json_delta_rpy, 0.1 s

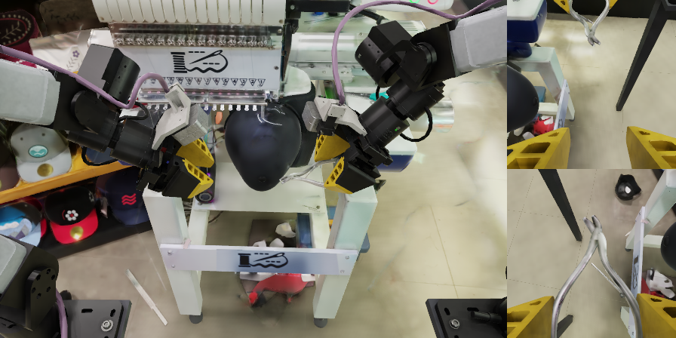R 213 -80 86, -12 63 -77, 99 12 -5, 55. L 198 107 99, 3 -83 -55, -100 -5 1, 39. Camera -193 33 510, 69 0 -72, 0 -100 0

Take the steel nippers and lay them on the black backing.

{"right": {"position": {"x": -6.7, "y": 14.8, "z": 0.6}, "rotation": {"roll": -0.2, "pitch": 0.1, "yaw": -0.2}, "grip": 0.15}, "left": {"grip": 0.42}}
